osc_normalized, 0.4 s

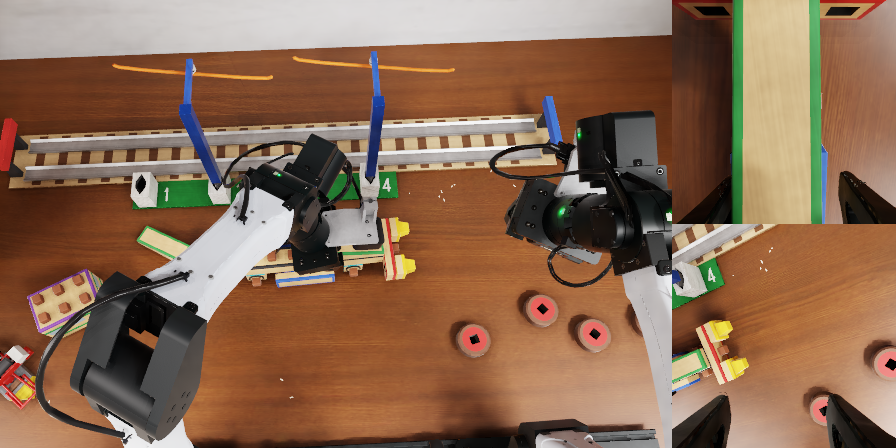R 281 -227 258, 39 11 -92, -34 -91 -25, 48. L 313 23 79, 2 -27 -96, -100 -9 1, 49. Camera 29 22 899, 37 -1 -93, -4 -100 0

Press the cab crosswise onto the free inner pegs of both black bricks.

[0.000, 0.000, 0.000, 0.000, 0.000, 0.000, -0.03, 0.007, 0.080, 0.210, 0.069, 0.024, 0.002, -0.76]
